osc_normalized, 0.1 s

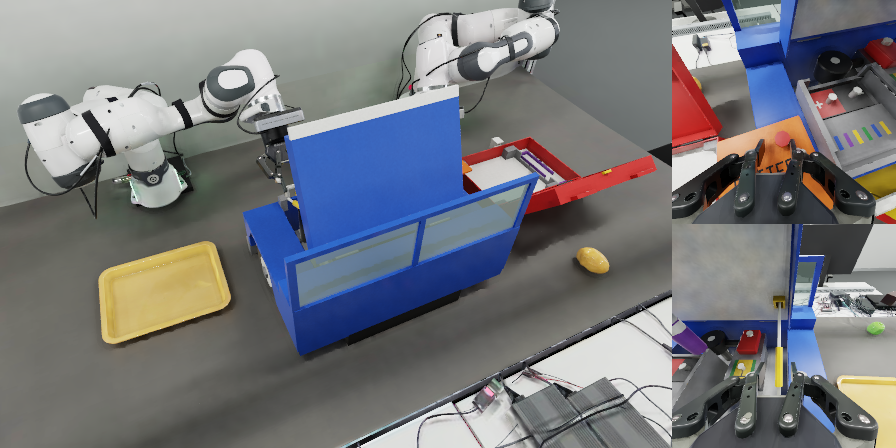R 475 -193 306, 75 1 -66, 1 -100 0, 42. L 461 259 212, 54 -14 -83, -25 -97 0, 42. Camera 1335 -459 1077, -64 29 -71, 41 91 0

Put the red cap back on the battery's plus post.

[0.000, 0.000, 0.000, 0.000, 0.000, 0.000, 0.01, 0.000, 0.000, 0.000, 0.000, 0.000, 0.000, 0.02]
